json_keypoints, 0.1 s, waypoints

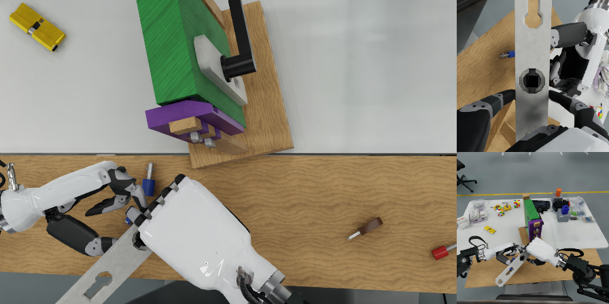R 258 56 224, 6 64 -77, 53 63 57, 37, tips -3 107 205, -4 164 212, -13 120 143, -34 125 144, -52 130 146. L 252 78 209, -42 -90 -10, 90 -43 3, 22, tips 11 114 205, 12 157 210, 20 119 144, 41 125 145, 59 131 146. Camera 317 -162 859, 6 22 -97, 12 -97 -21
{"right": {"points": [251.0, -20.6, 316.3, 242.9, 38.3, 208.2, 273.3, 74.3, 240.6], "thumb": [-3.2, 106.8, 204.9], "index": [-4.0, 164.3, 211.7], "middle": [-12.8, 120.2, 143.4], "ring": [-33.8, 124.5, 144.4], "little": [-51.9, 130.4, 146.2]}, "left": {"points": [303.0, 186.0, 221.2, 271.6, 68.9, 209.2, 233.2, 87.0, 208.0], "thumb": [10.9, 114.0, 205.3], "index": [12.2, 157.4, 210.0], "middle": [20.2, 119.3, 144.0], "ring": [40.6, 125.4, 144.9], "little": [58.5, 130.7, 145.6]}}

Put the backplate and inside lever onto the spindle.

{"right": {"points": [256.4, -11.4, 324.5, 256.9, 51.3, 221.7, 262.4, 66.8, 233.1], "thumb": [-3.2, 106.6, 204.9], "index": [-4.0, 164.1, 211.7]}, "left": {"points": [316.3, 178.7, 221.2, 260.8, 72.6, 208.1, 243.9, 83.2, 209.1], "thumb": [10.8, 113.3, 205.5], "index": [12.2, 157.6, 210.1], "middle": [20.2, 119.3, 143.8]}}
